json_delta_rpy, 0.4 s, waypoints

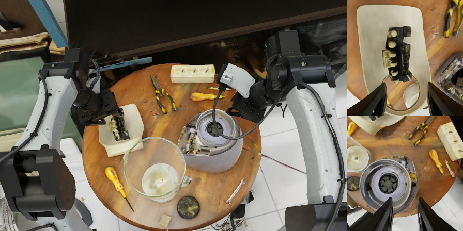R 345 -134 256, 19 45 -87, 91 -41 -2, 34. L 371 202 139, 5 -30 -95, 29 -91 30, 54. Camera 19 -4 875, 44 3 -90, 1 -100 -2

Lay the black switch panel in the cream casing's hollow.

{"right": {"grip": 0.36}, "left": {"position": {"x": -3.7, "y": 1.5, "z": 13.6}, "rotation": {"roll": -0.1, "pitch": -1.3, "yaw": -0.6}}}
